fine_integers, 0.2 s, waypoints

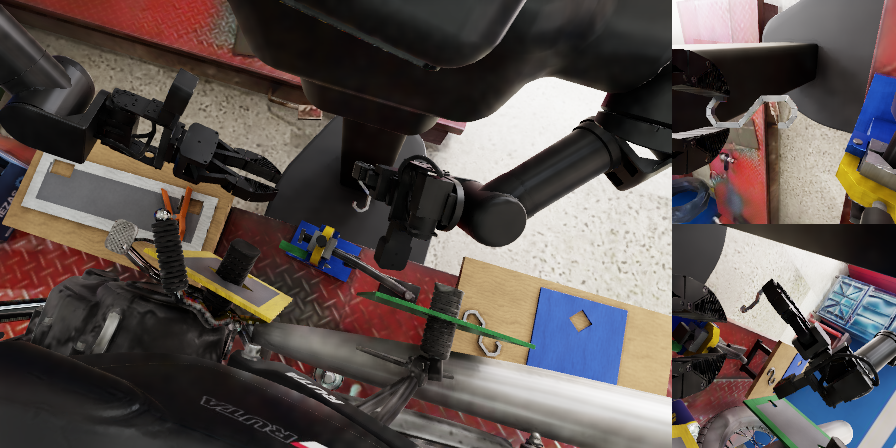R 100 -131 247, 1 92 -40, 85 21 49, 32. L -4 23 155, -36 -39 -84, 21 -92 33, 33. Camera 246 31 926, -16 -5 -99, -30 95 0
10009,-13076,24660,-11066,-19769,-12977,3221,-438,2332,15500,26931,1950,-5735,3274

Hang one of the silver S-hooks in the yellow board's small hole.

7565,-9355,19990,-9808,-21251,-13757,3216,-240,-645,14493,26660,2876,-6999,0
